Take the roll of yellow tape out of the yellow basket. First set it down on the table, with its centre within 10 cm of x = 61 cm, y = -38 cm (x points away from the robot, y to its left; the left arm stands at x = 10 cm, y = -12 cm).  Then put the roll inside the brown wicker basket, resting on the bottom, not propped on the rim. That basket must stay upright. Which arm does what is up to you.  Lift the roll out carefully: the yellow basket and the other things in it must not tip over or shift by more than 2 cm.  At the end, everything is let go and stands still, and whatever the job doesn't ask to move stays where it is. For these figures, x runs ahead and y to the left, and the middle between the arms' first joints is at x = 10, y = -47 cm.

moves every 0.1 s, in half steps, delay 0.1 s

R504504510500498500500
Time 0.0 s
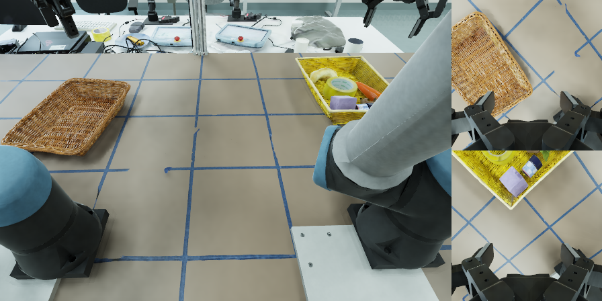C547 R593553389499600498576500435085 L418552382502600500576498435085

R510518536500490500500
R519538575500480500500
R525564611500470500500
R530588639500464500500
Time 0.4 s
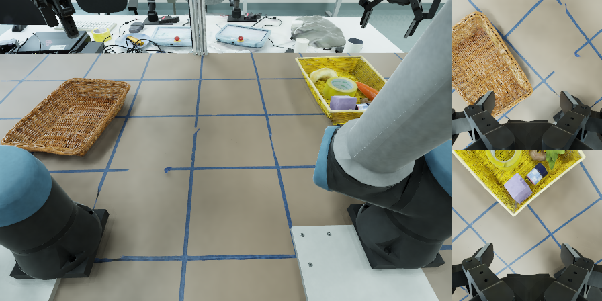C547 R596559400499600499582500443085 L418552382502600500576498435085

R527614653500458500500
R521638657500456500500
R514656649500454500500
R506666632500456500500
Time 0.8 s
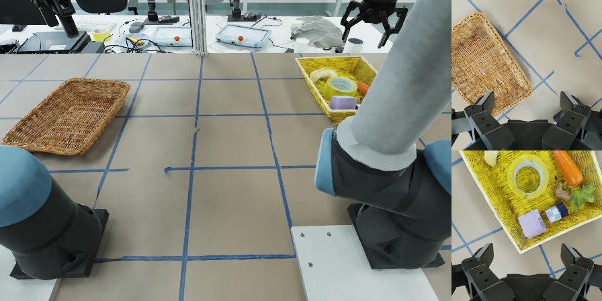C547 R600582428500600499595500467085 L418552382502600500576498435085

R499664612500460500500
R492650588500466500500
R491620562500472500500
R493578534500482500500
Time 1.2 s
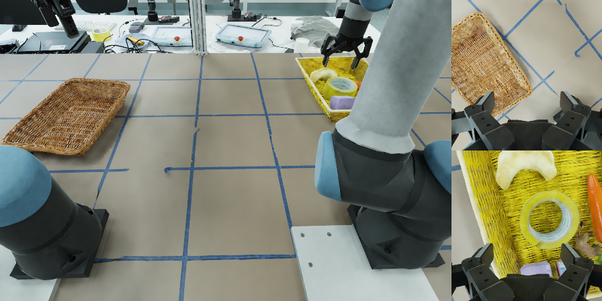C547 R600609446500600500599500489085 L418552382502600500576498435085

R495536514500492500500
R496512502
R496504498
R498504498
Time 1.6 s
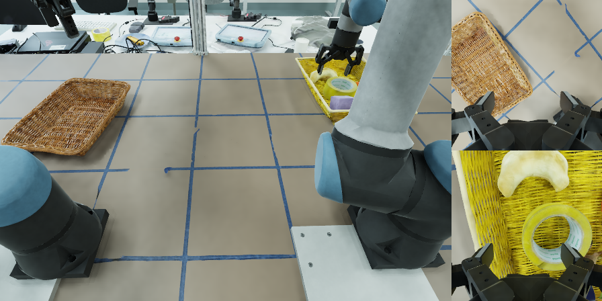C547 R600613448500600500600500493085 L418552382502600500576498435085

R498504498
R498504498
R498502498
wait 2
R498514498500500500460
R498524498500500500460
R498530498500500500460
R500528498500500500474
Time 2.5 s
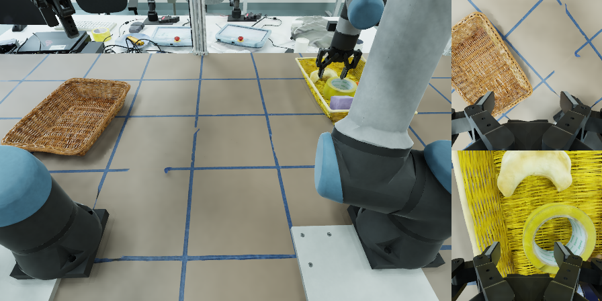C547 R599616448500600500600500493053 L418552382502600500576498435085

R500522498500500500489
R500520498
R500518498
R500520498
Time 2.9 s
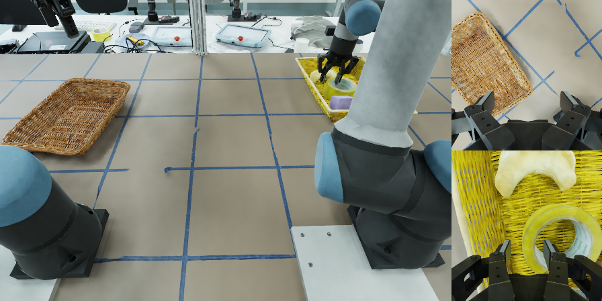C547 R599620448500600500600500493042 L418552382502600500576498435085

R500520498
R500518498
R500516498
R500514498
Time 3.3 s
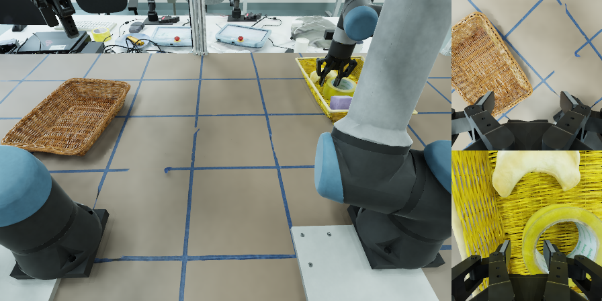C547 R599623448500600500600500493042 L418552382502600500576498435085

R500514498
R500512498
R500510498
R500510496
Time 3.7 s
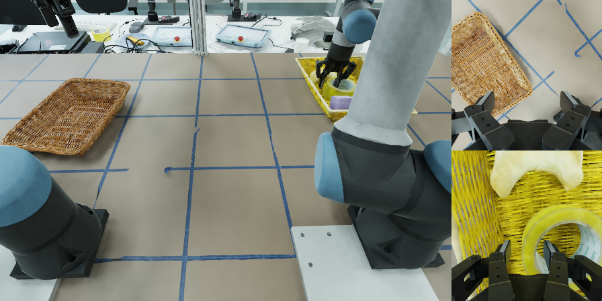C547 R599624448500600500600500493042 L418552382502600500576498435085

R500510496
R500510498
R500508498
R500508498
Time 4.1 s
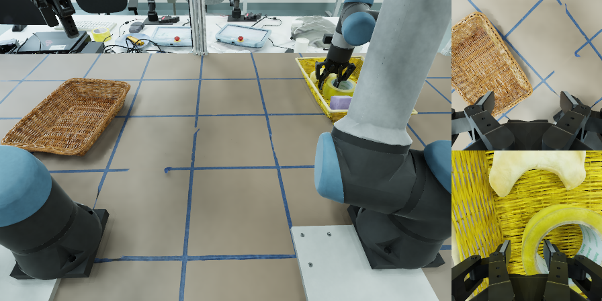C547 R599626448500600500600500493042 L418552382502600500576498435085

R500506498
R500508498
R500508498
R500508498
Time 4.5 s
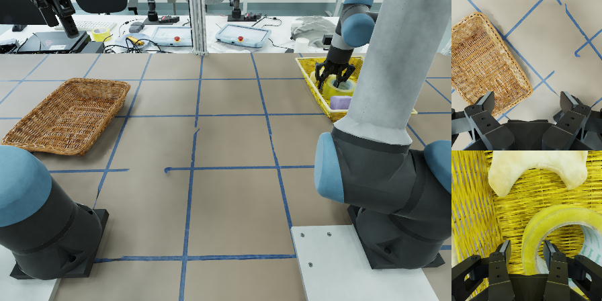C547 R599627448500600500600500493042 L418552382502600500576498435085

R500506498
R500506498
R500502498498500500460
R500500498498500500460
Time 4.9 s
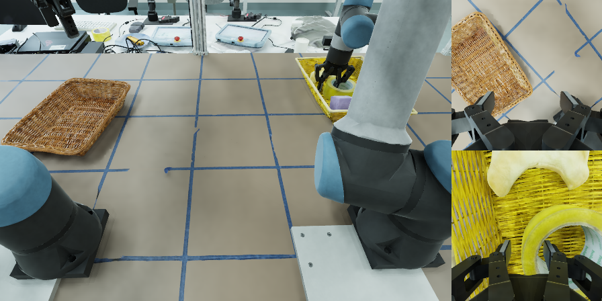C547 R599628448500600500600500493040 L418552382502600500576498435085

R500498498500500500460
R500500500500500500475
R500498500500500500482
R500498500500500500482
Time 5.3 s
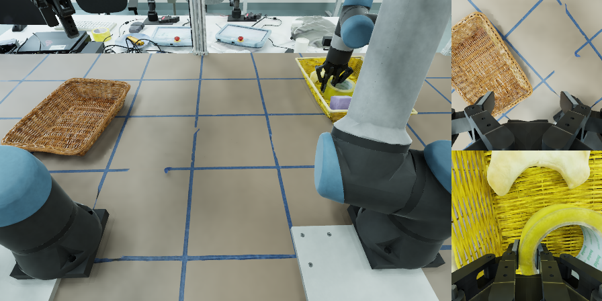C547 R599628448500600499600500493019 L418552382502600500576498435085

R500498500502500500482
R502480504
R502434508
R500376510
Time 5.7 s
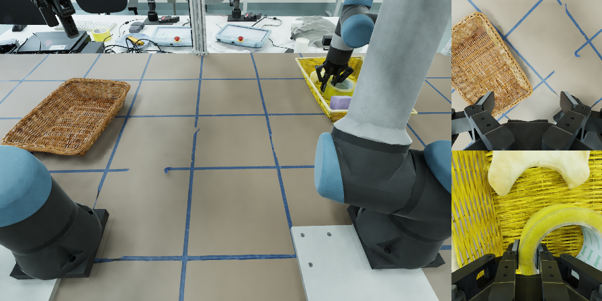C547 R599624448500600500600500493019 L418552382502600500576498435085

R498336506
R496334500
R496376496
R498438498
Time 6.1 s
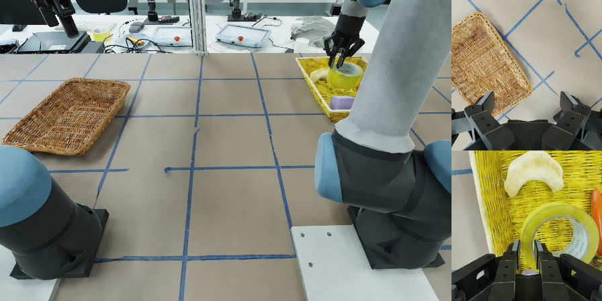C547 R599597448500600500600500493009 L418552382502600500576498435085

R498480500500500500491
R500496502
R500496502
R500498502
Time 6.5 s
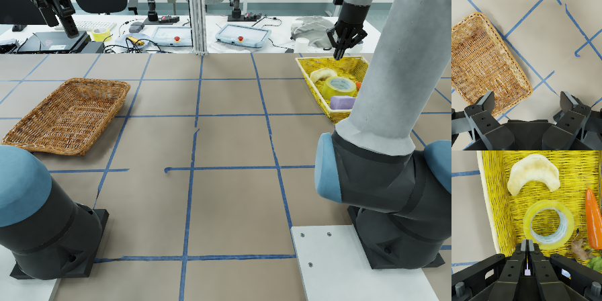C547 R599595448500600499600500493002 L418552382502600500576498435085

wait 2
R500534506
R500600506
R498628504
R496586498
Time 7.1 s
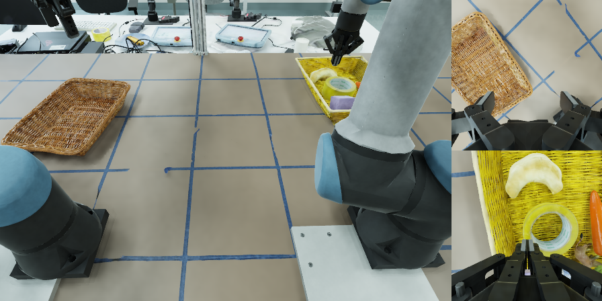C547 R599608449500600500600500493002 L418552382502600500576498435085

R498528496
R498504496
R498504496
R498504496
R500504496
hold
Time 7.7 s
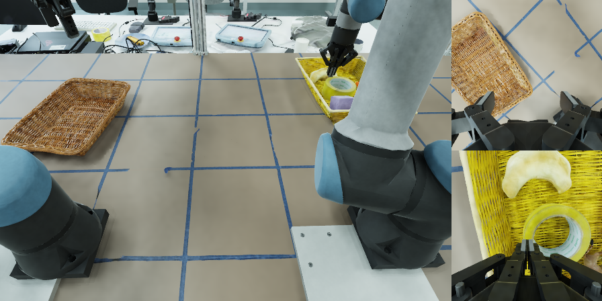C547 R598612449500600500600500493002 L418552382502600500576498435085

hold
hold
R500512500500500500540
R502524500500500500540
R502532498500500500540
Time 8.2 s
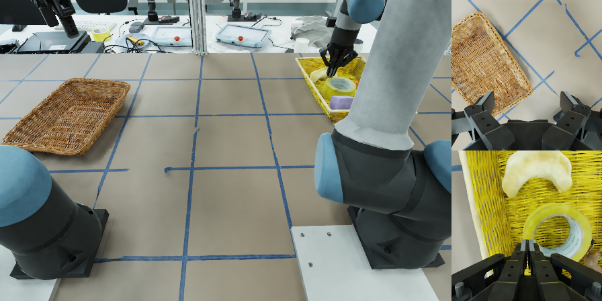C547 R598613449500600500600500493015 L418552382502600500576498435085

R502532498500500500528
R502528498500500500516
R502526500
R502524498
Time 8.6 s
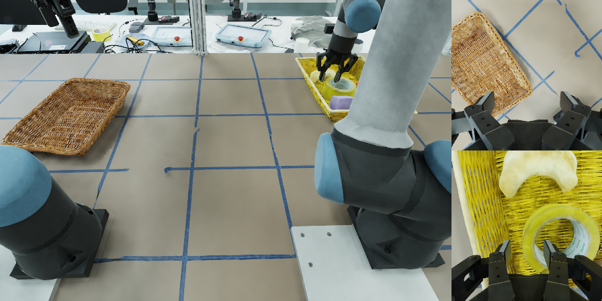C547 R598618448500600500600500493043 L418552382502600500576498435085

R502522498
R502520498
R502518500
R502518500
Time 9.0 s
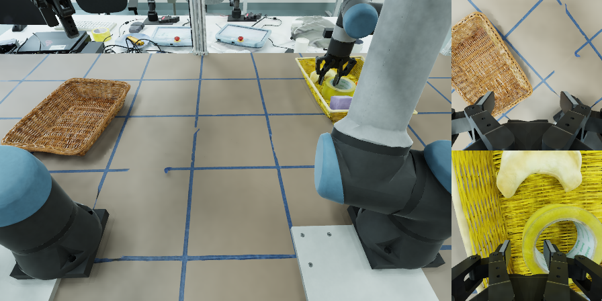C547 R598622448500600500600500493043 L418552382502600500576498435085

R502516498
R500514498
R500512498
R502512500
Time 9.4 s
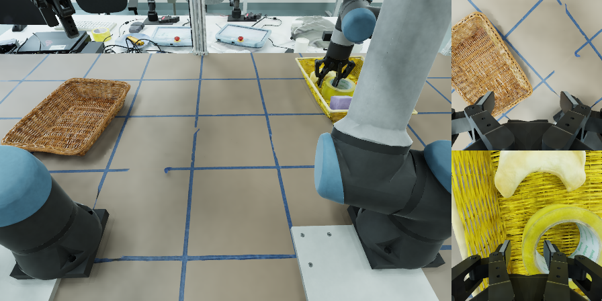C547 R598624448500600500600500493043 L418552382502600500576498435085

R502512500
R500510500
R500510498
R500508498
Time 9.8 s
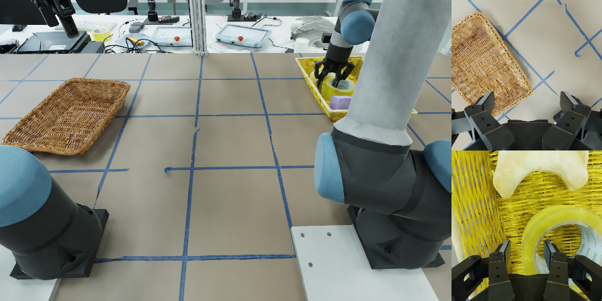C547 R598625448500600500600500493043 L418552382502600500576498435085

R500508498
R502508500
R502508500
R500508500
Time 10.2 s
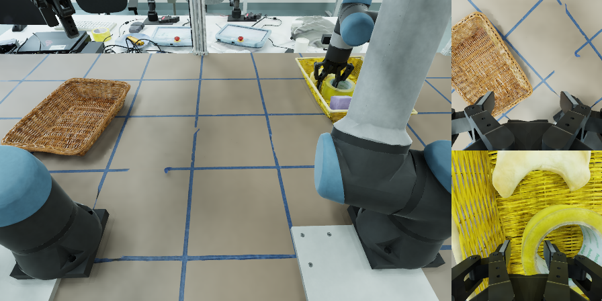C547 R598626448500600500600500493043 L418552382502600500576498435085

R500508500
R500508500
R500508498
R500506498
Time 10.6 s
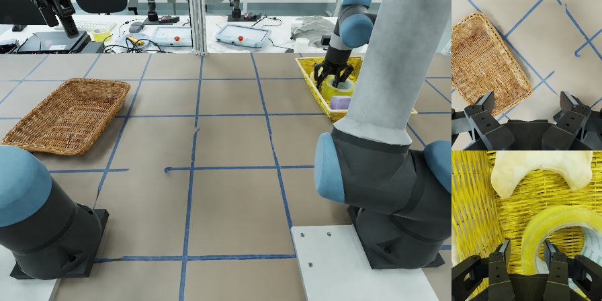C547 R598627448500600500600500493043 L418552382502600500576498435085

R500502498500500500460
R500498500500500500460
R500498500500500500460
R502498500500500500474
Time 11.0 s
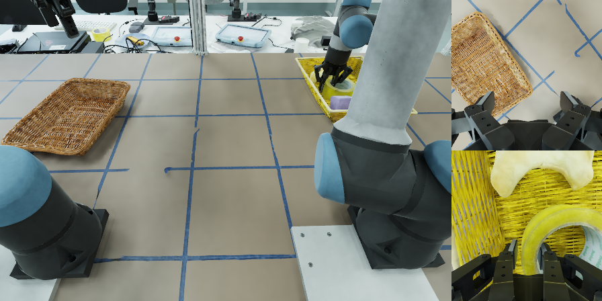C547 R598628448500600500600500493019 L418552382502600500576498435085

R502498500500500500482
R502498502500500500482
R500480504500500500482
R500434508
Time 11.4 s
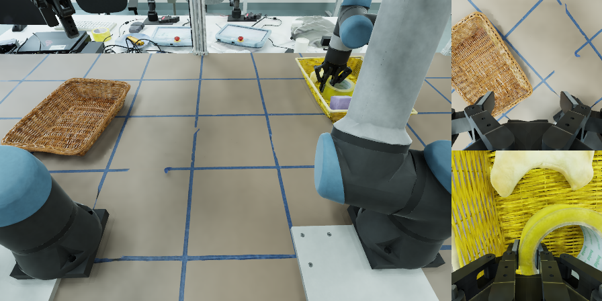C547 R598627448500600500600500493019 L418552382502600500576498435085

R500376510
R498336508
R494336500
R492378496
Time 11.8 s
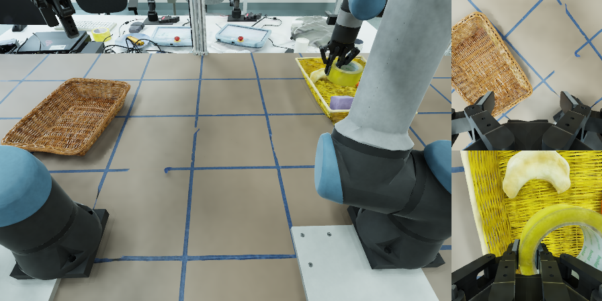C547 R598603449500600499600500493019 L418552382502600500576498435085

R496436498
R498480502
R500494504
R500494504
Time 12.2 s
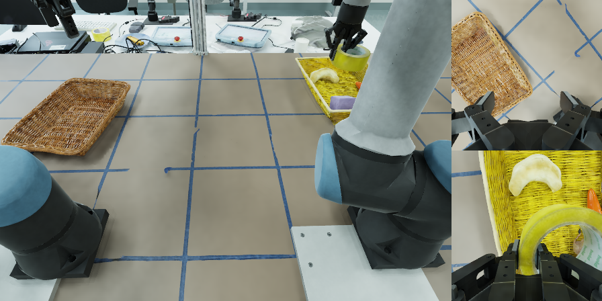C547 R598596448500600499600500493019 L418552382502600500576498435085

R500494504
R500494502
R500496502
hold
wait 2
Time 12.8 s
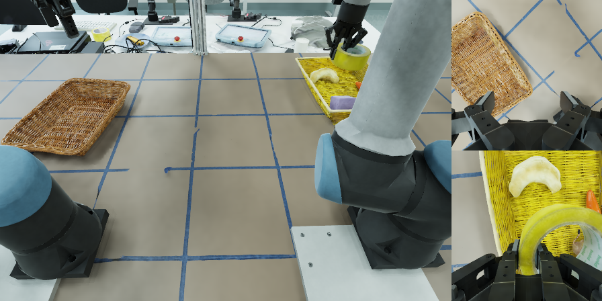C547 R598595448500600500600500493019 L418552382502600500576498435085

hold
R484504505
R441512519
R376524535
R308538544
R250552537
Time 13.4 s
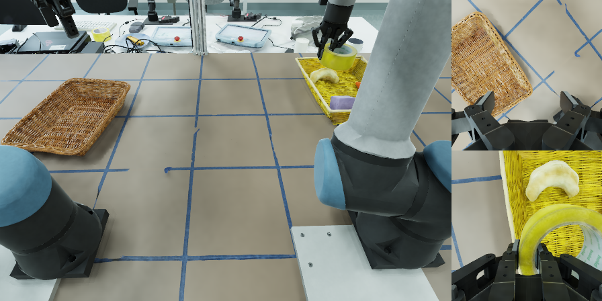C547 R579598453500600500600500493019 L418552382502600500576498435085

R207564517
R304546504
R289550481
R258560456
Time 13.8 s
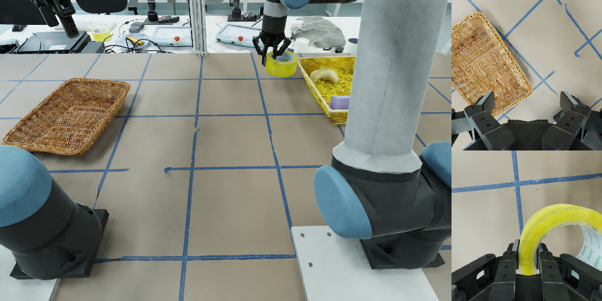C547 R539606455500600500600500493019 L418552382502600500576498435085

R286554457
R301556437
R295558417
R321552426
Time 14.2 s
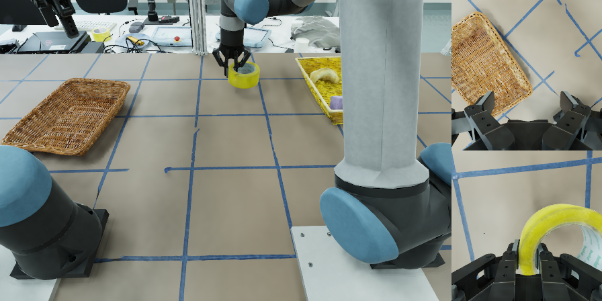C547 R495617444500600500600500493019 L418552382502600500576498435085

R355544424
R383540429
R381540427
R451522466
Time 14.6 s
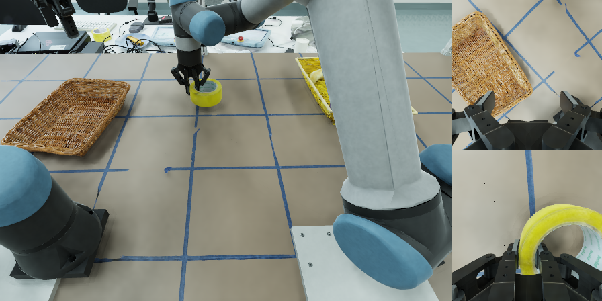C547 R470624430500600500600500493019 L418552382502600500576498435085

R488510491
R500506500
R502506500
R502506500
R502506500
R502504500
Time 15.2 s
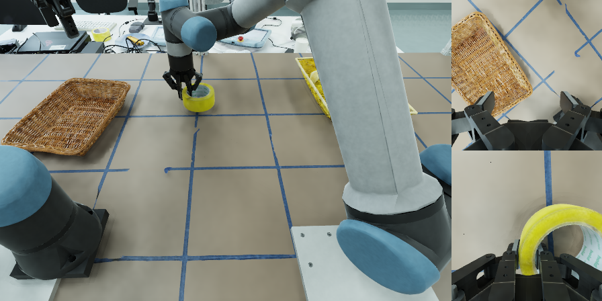C547 R469625429500600500600500493019 L418552382502600500576498435085

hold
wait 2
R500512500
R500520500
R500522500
